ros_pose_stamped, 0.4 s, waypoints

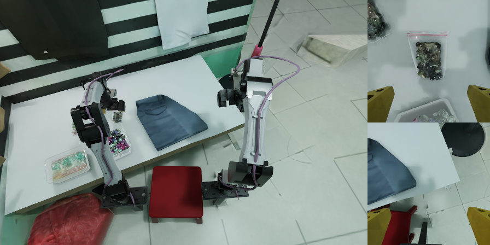R 278 -269 317, 50 2 -86, 3 -100 0, 94. L 432 309 85, 10 0 -99, 0 -100 0, 87. Camera -200 -38 949, 52 -3 -85, -7 -100 -1
right_pose: {position: {x: 0.2781, y: -0.2695, z: 0.3172}, orientation: {x: -0.965, y: -0.017, z: -0.260, w: 0.004}}
right_gripper: {position: 0.0944}
left_pose: {position: {x: 0.4323, y: 0.3092, z: 0.0848}, orientation: {x: 0.999, y: -0.002, z: 0.052, w: 0.000}}
left_gripper: {position: 0.0873}

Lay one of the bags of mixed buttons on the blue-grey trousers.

left_pose: {position: {x: 0.4408, y: 0.3106, z: 0.0086}, orientation: {x: 0.999, y: 0.000, z: 0.039, w: 0.002}}
left_gripper: {position: 0.0864}
